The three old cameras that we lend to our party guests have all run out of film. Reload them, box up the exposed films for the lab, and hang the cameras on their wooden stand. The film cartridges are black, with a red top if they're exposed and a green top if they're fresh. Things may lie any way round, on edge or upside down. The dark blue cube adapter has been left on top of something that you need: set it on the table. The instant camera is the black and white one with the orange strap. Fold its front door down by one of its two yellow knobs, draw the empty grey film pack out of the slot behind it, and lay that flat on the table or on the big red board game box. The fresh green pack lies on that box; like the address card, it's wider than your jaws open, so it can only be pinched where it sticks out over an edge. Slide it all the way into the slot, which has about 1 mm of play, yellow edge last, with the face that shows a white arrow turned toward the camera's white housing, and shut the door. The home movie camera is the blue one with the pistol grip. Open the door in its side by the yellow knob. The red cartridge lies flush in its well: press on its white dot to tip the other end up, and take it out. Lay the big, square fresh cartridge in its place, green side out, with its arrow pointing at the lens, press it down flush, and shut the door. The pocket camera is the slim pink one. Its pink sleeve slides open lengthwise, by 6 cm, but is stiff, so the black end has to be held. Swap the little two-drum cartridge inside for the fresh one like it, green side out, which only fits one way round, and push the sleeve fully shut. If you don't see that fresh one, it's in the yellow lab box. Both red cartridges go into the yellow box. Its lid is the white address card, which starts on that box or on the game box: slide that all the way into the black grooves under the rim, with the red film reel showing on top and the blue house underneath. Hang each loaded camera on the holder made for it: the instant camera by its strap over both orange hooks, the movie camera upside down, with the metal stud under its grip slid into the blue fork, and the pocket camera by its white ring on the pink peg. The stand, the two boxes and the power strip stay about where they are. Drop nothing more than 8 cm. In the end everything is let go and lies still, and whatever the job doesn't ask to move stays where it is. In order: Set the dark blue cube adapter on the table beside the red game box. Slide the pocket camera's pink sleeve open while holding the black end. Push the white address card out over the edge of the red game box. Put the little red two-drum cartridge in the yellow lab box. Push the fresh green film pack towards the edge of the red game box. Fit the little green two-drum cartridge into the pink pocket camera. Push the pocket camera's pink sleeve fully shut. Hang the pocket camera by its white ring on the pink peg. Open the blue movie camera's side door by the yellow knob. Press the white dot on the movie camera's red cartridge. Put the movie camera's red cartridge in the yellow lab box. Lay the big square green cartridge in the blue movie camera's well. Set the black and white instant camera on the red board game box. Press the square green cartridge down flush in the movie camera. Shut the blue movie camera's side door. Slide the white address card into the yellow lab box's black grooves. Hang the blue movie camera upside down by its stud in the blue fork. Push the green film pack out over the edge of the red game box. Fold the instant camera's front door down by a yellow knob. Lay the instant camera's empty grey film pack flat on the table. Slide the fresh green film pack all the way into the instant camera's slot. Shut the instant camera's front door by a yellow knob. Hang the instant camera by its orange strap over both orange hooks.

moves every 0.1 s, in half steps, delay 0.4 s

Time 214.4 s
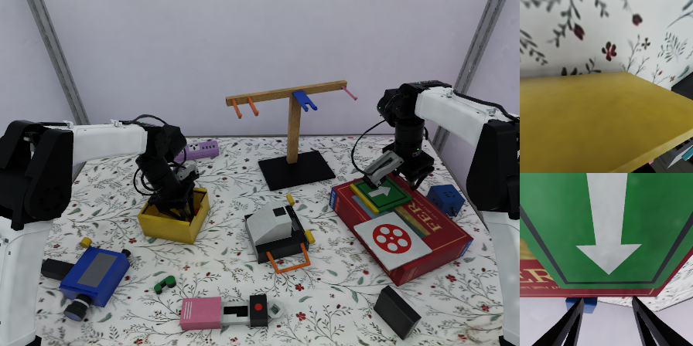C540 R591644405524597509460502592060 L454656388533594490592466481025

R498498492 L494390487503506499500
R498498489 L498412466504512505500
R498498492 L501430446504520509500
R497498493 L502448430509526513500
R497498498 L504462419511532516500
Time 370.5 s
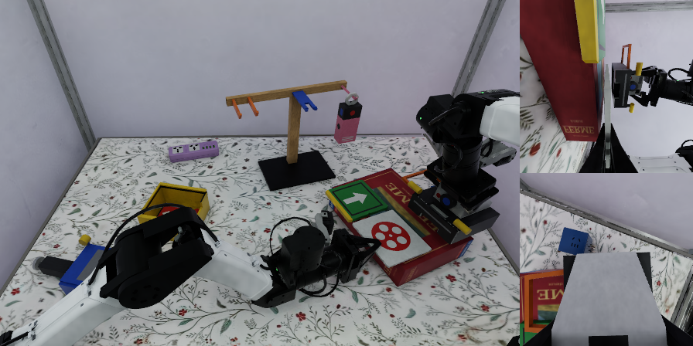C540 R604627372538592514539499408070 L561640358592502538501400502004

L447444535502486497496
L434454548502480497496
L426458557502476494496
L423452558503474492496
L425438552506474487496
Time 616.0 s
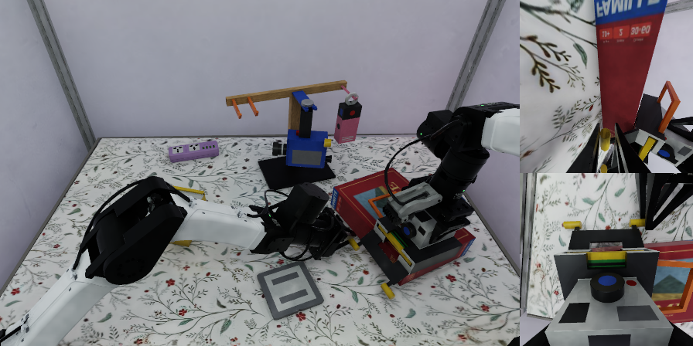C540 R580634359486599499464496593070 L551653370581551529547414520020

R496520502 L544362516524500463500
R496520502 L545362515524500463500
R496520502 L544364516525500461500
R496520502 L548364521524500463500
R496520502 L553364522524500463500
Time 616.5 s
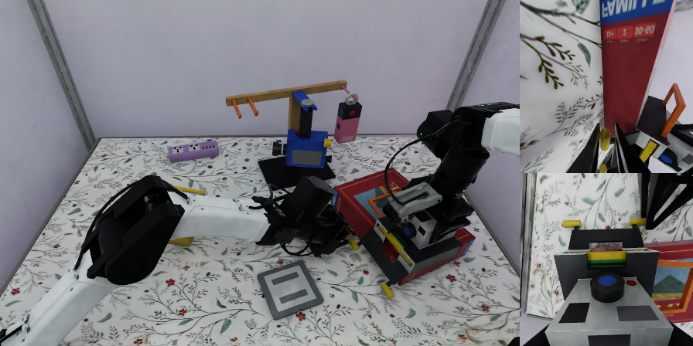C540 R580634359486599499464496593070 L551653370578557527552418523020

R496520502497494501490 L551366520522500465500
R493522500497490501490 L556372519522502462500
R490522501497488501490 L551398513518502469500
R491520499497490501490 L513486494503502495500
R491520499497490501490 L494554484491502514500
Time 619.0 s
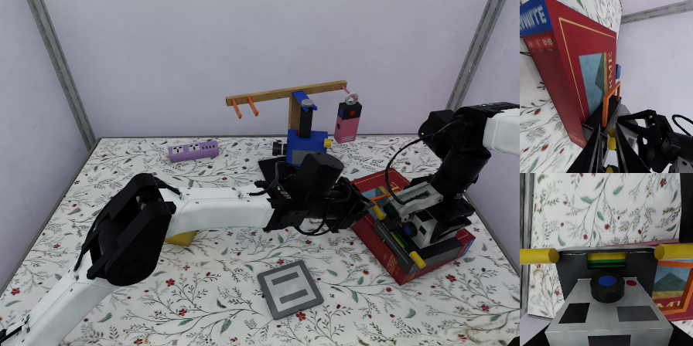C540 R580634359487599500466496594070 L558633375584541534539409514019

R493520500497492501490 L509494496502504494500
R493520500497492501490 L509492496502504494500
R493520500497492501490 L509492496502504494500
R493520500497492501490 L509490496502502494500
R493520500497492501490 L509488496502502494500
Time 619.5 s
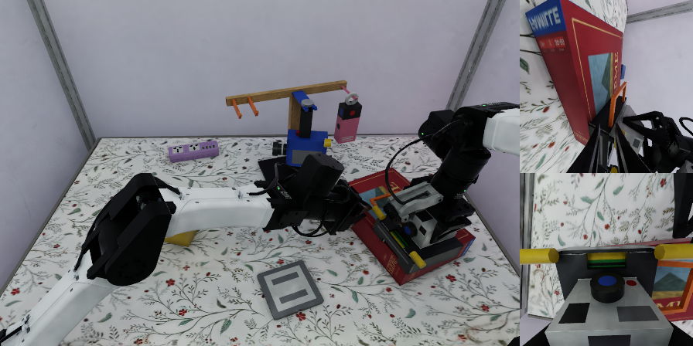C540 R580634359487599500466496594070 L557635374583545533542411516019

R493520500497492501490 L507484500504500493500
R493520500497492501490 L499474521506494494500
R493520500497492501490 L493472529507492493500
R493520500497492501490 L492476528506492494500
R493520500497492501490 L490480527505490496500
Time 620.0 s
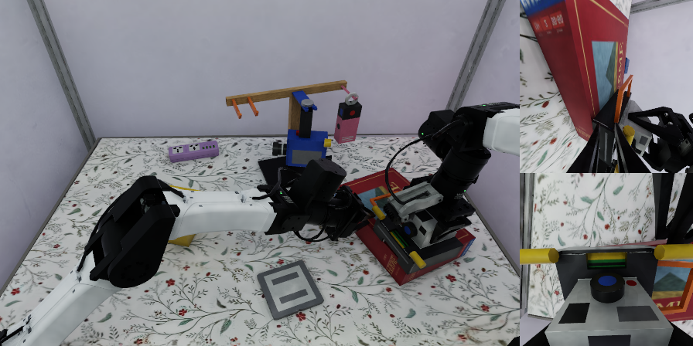C540 R580634359487599499466496594070 L559638371584546528543411516019

R493520500497492501490 L493480522505492496500
R493520500497492501490 L493496507505492496495
R493520500497492501490 L493512496504494498495
R493520500497492501490 L480514490504494498500
R493520500497492501490 L466514483
R493520500497492501490 L455500481
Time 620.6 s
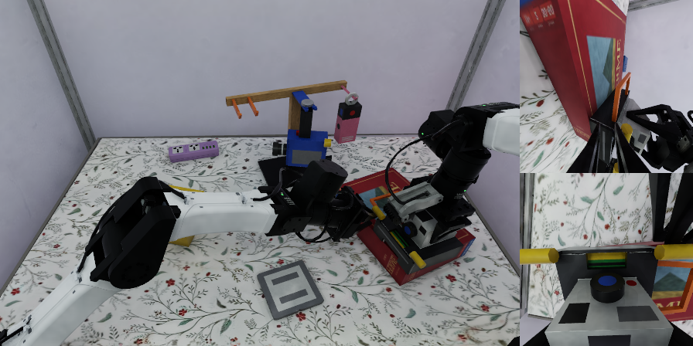C540 R580634359487599499466496594070 L560637370585544528541410515018

R493520500497492501490 L455470481
R493520500497492501490 L459446483503498495500
R493520500497492501490 L457442485504498493500
R493520500497492501490 L448450481
R493520500497492501490 L439462480
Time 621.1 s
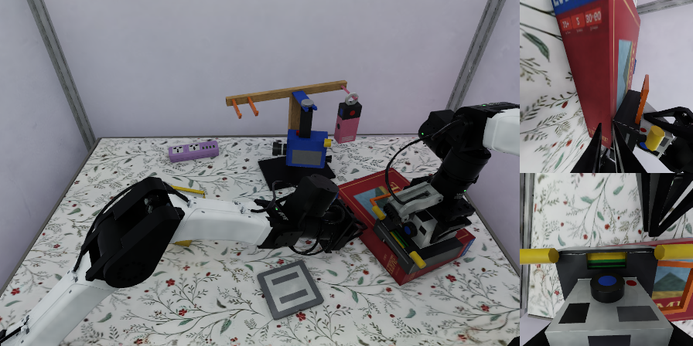C540 R580634359487599499466496594070 L555645369584545530542411516015

R493520500497492501490 L449474484
R493520500497492501490 L454470494501498503500
R493520500497492501490 L457470501502498504500
R493520500497492501490 L453476503503498507500
R493520500497492501490 L453480503502498508500
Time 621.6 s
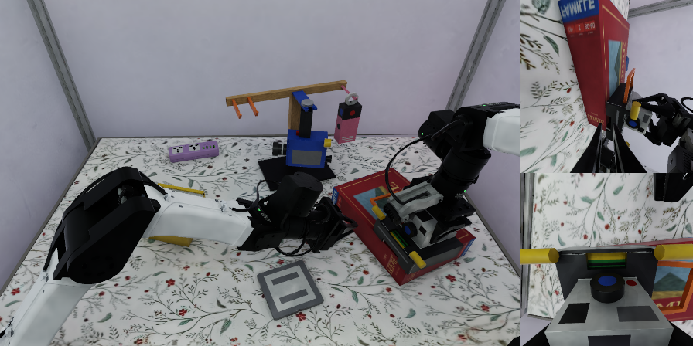C540 R580634359487599499465496594070 L547638365585542531539409514015

R493520500497492501490 L458482502502500508500
R493520500497492501490 L461490499502500508500
R493520500497492501490 L462496497501500510500
R493520500497492501490 L461500494500500512500
R493520500497492501490 L462498497500500512500
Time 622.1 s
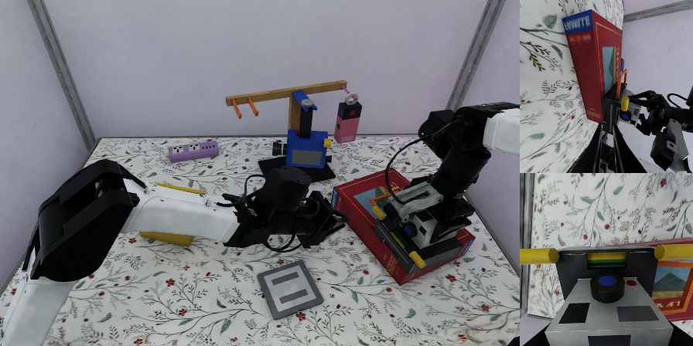C540 R580634359487599499465496594070 L543632366586540533538408512015

R493520500497492501490 L466498497498500511500
R493520500497492501490 L471502498498500511500
R493520500497492501490 L473510495495500511500
R493520500497492501490 L475516494495500511500
R493520500497492501490 L477516492495500511500
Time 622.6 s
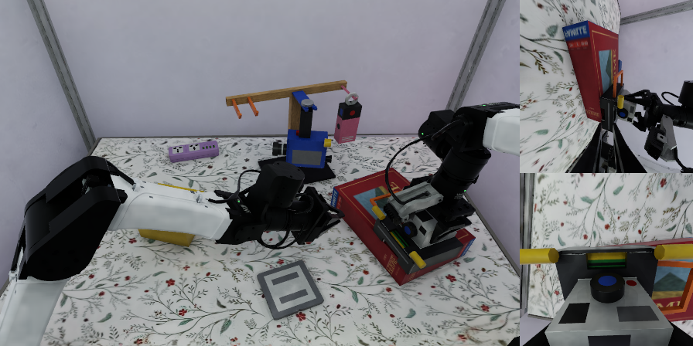C540 R580634359487599499465496594070 L540630366585539534538408510015

R493520500497492501490 L477516492495500511500
R493520500497492501490 L478514493495500511500
R493520500497492501490 L483508496497500508500
R493520500497492501490 L491506499
R493520500497492501490 L496506500
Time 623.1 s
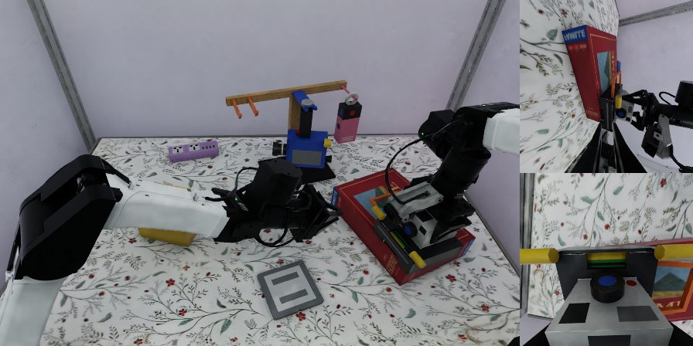C540 R580634359487599499465496594070 L539629366585540534539408510015

R493520500497492501490 L501506498
R493520500497492501490 L501504498
R493520500497492501490
R493520500497492501490
R496508500497492501490 L485486498497500505500
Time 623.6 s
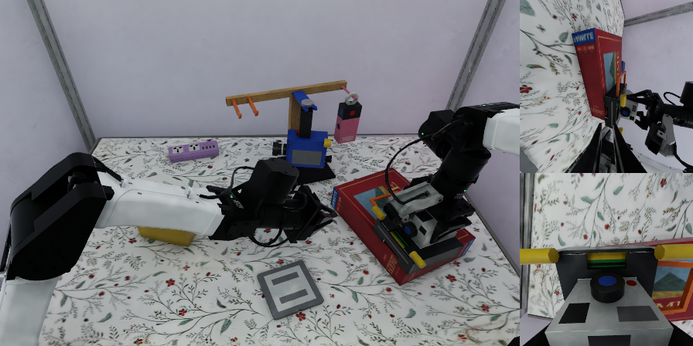C540 R580634359487599499465496594070 L537630366583544534543410511015

R500494500497492501490 L470468495495500511500
R500480500497492501490 L441460496494498517500
R499468502497492501490 L420452499495496518500
R499460502498494499490 L422462500496498517500
R500446504 L415486500493498519500
R500432504 L413506499492498521500
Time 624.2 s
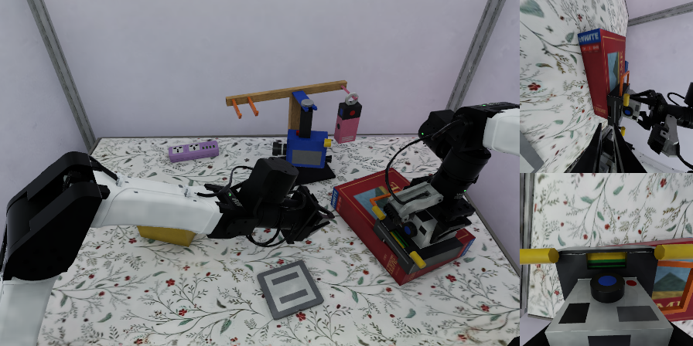C540 R580634359486599499465496594070 L533629365581549533547413513015

R498428506506498502490 L419520496489500521500
R500428504506498502490 L416516499490498520500
R500428500 L416506499492498516500
R500430500 L421504497491500514500
R496426507513498501490 L418502498493498512500
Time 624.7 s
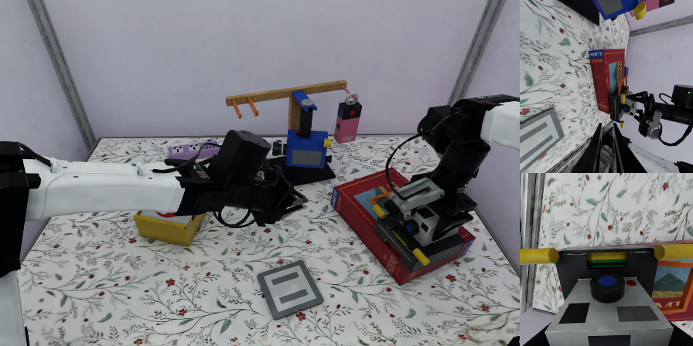C540 R580630359487599497463498593070 L517621367575556536554417516015

R491424511521498501490 L417504500493498512500
R490428512525498502490 L424510497491500511500
R482426522534496503490 L421510497491498511500
R477424533546496503490 L419510496489498510500
R475424539548496502490 L425512495489498510500
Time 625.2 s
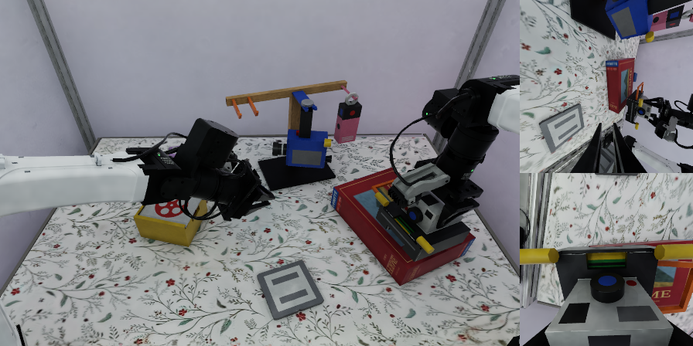C540 R580623360487599498462497593070 L501620369570562537559422520015

R468426551554496504490 L421510495489498510535
R465434558556498505490 L419510494490496508535
R467440560553500505490 L425512491489498507523
R460442562555500507490 L422512488489496507500
R455440566558500506490 L421510490488496504500
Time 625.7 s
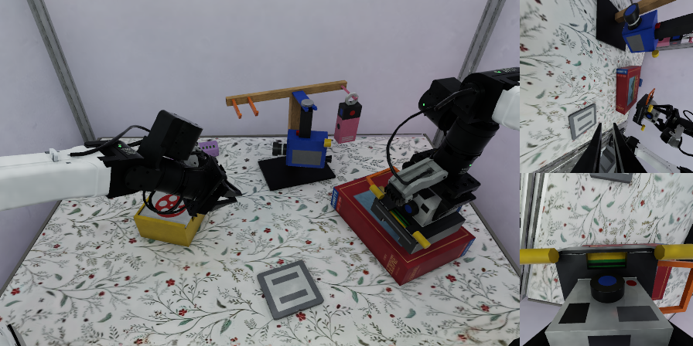C540 R576618361488599509457487589070 L486619370565566538561425525020

R455438566557500508490 L428514487488496504500
R451434570559500511490 L423512487487494501500
R447428576562502514490 L423510487487494501500
R449426572560504514490 L430510487487494501500
R442420572561504515490 L427508484488492500500
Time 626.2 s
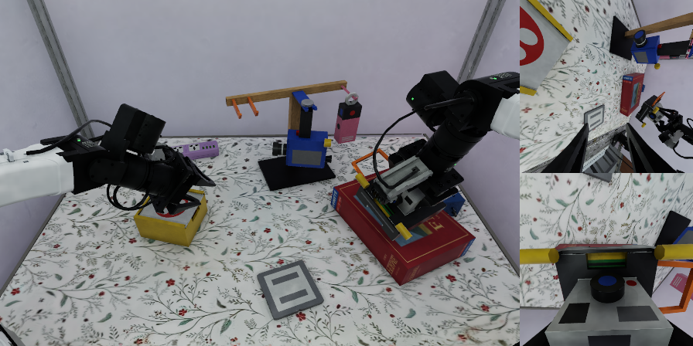C540 R568617368488595529451468581070 L468617371561568540561427531049

R438416575564504519490 L426508482489492498500
R442414572561504520490 L431512482488494497500
R438410572562504522490 L427506484489490495500
R432404573564506526490 L429504486490490494500
R434404570561506527490 L437508484490490494500
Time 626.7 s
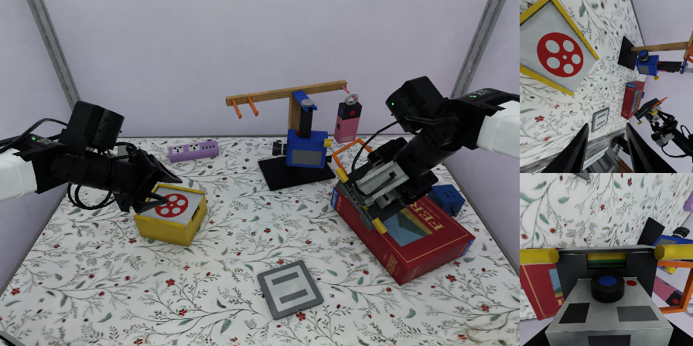C540 R560617374485589544448455573070 L454616371558569544558428537049

R424406568564506529490 L436506493494486491500
R416404570567506533490 L438506501498482489500
R402406568571506538490 L457510504496488491500
R394406566571506541490 L482508503495494492500
R391408564571508545490 L508504503494504494500
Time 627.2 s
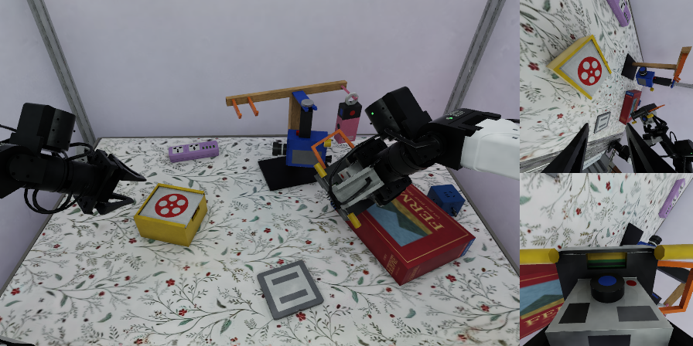C540 R549618379480579558447442561070 L437614370554567550552426544049

R391408559570510549490 L513506501496504495500
R395406550570512554490 L512506503496504495500
R398404542568512557490 L511508502496504495500
R403404533567514562490 L510508504495504497500
R406404528565514565490 L507508504
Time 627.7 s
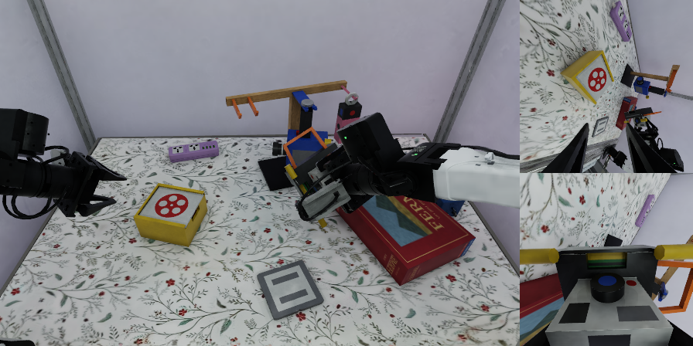C540 R531622382471562573449425542070 L429614370551566555545425548049

R415410522563516568490 L505506503
R421414516559516571490 L502498504
R431420520557516574490 L501492503
R437422524555518578490 L501492503
R448410548551518577490 L501494503
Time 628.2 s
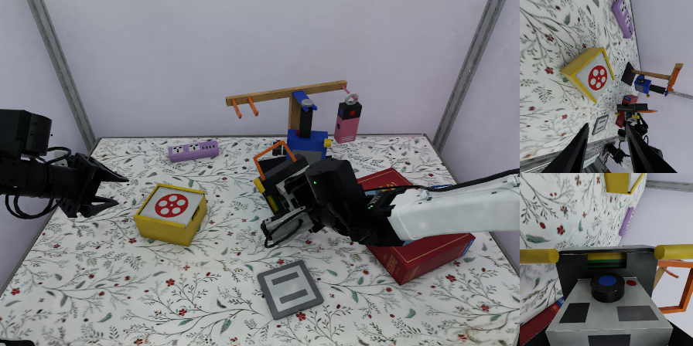C540 R516630381463545582456414527070 L430615370553566553545425549049

R458398566547520575490 L501494503
R473384561539516562490 L501494503
R474382564532512554490 L501494503
R483382568528512546490 L501494503
R487382565527512543490 L501494503
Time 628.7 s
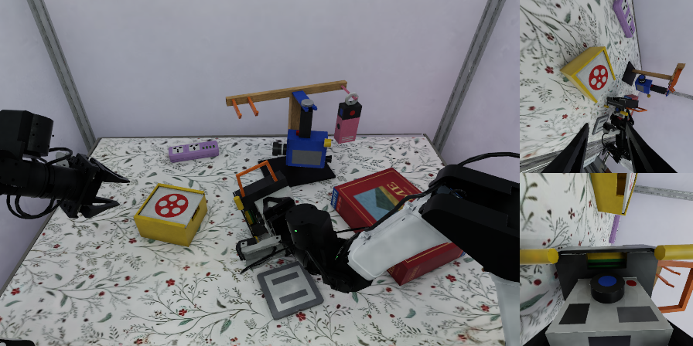C540 R503641381459521589474404511070 L430616370553567552545425549049

R487382565526510540490 L501494503
R489382559525508539490 L500496500
R487380551525506539490
R485380550524504537490
R484382547524504537490
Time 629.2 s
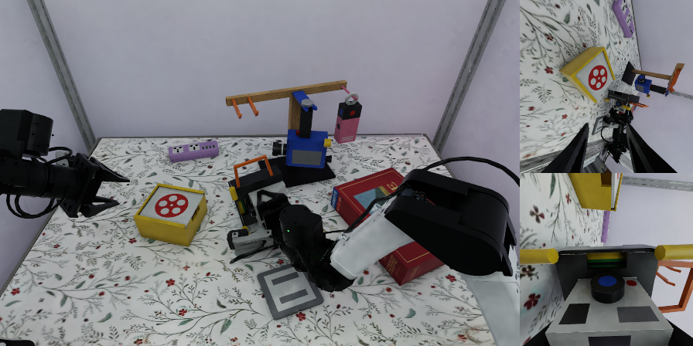C540 R500642387461515591481402508070 L430615370553566553545425549049

R483382546524504537490
R482384548522504536490
R484384547522502536490
R483384549522502536490
R487382544522504536490
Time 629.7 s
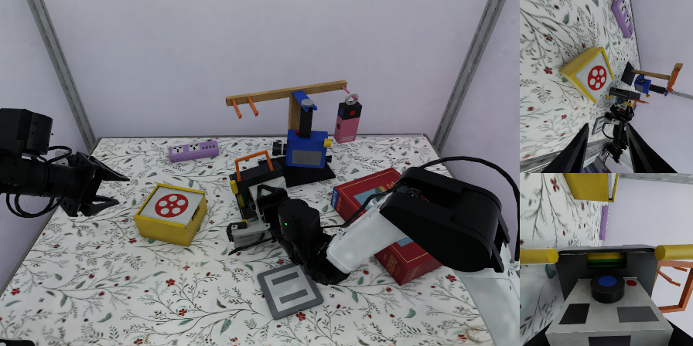C540 R500641392462513592483402507070 L430615371553566553545425549049

R488382537522504536490
R489382533525504535490
R488380530524504537490
R488380530524504537490
R490380531524504537490
